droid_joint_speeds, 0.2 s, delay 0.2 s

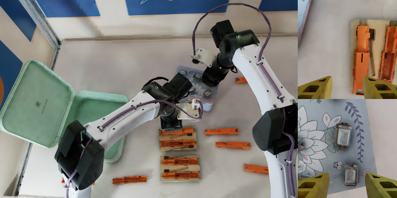R joints 18 137 136 -76 -8 -41, 481 -126 113, 15 20 -97, 86 -50 3, 39. L joints -41 115 93 -56 6 43, 318 4 80, 9 -21 -97, -99 -11 -7, 33. Camera 11 7 856, 45 11 -89, 5 -99 -10

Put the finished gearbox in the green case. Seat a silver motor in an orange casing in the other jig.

[0.00, 0.01, 0.02, -0.01, -0.01, 0.00, 0.58, -0.01, 0.02, 0.03, -0.04, -0.01, 0.01, 0.65]
